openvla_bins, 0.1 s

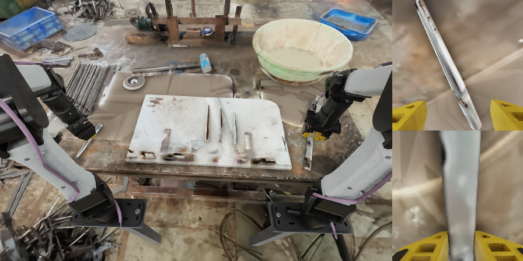R 412 19 695, 3 57 82, 92 30 -25, 22. L -398 7 694, 4 59 81, -79 -48 38, 55. Camera 607, -3 -57 -82

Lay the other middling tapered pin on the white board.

128 128 128 128 128 128 0 128 130 130 128 128 128 149
